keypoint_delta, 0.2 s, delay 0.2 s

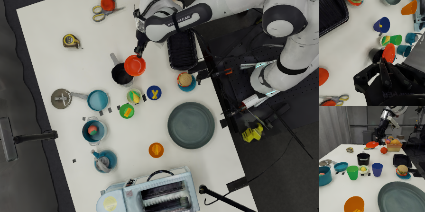R -92 1163 335, -22 86 -46, -36 -51 -78, 5. Camera 1369, 0 100 8, 100 0 0

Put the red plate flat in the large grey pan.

R581517390558502498577509503
